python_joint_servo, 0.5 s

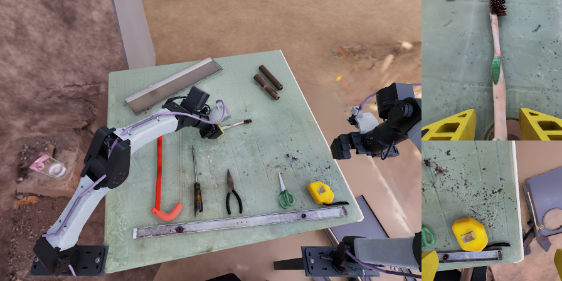R joints -8 84 77 -75 -1 -11, 273 -433 174, 13 0 -99, 7 -100 0, 94. L joints -39 152 128 -28 22 26, 461 -47 16, 21 -64 -74, -95 -31 0, 36. Camera -26 -18 782, 49 0 -87, 0 -100 0
right.servo_j([-0.131, 1.472, 1.341, -1.307, -0.023, -0.198])
right.gripper.move(0.094)
left.servo_j([-0.673, 2.658, 2.229, -0.491, 0.381, 0.450])
left.gripper.move(0.036)

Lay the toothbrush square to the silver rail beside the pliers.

left.servo_j([-0.673, 2.667, 2.224, -0.494, 0.379, 0.448])
left.gripper.move(0.034)
